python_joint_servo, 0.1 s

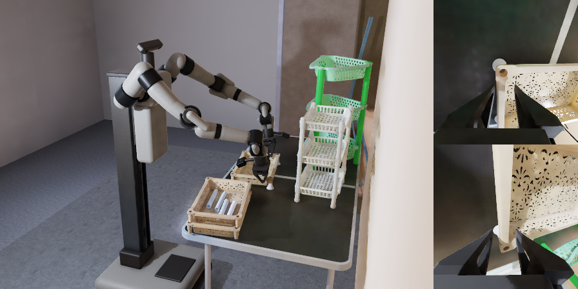R joints -43 -6 -29 -42 -105 -65 -27, 525 40 52, 7 33 -94, -10 94 32, 42. L joints -44 43 -44 -59 85 57 5, 492 334 54, 21 -18 -96, 13 -97 21, 38. Camera 918 -1653 842, -32 88 -34, 94 34 0
right.servo_j([-0.753, -0.104, -0.498, -0.734, -1.840, -1.133, -0.471])
right.gripper.move(0.042)
left.servo_j([-0.760, 0.750, -0.764, -1.032, 1.476, 0.989, 0.083])
left.gripper.move(0.038)

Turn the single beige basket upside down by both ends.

right.servo_j([-0.743, -0.133, -0.474, -0.711, -1.892, -1.142, -0.450])
right.gripper.move(0.000)
left.servo_j([-0.754, 0.736, -0.764, -1.018, 1.468, 0.990, 0.085])
left.gripper.move(0.000)
